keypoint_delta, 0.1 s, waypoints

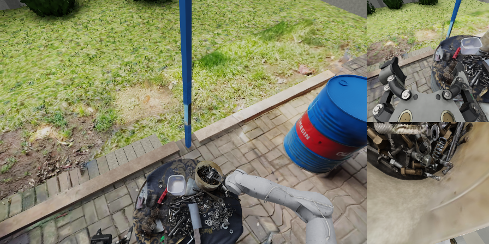R 238 1107 379, -8 97 25, 61 -15 78, 15. L -286 922 136, -10 28 96, 99 0 10, 121. Camera 1115, 0 79 61, 100 0 0

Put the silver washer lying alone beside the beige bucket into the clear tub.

R500499503502500499497502492
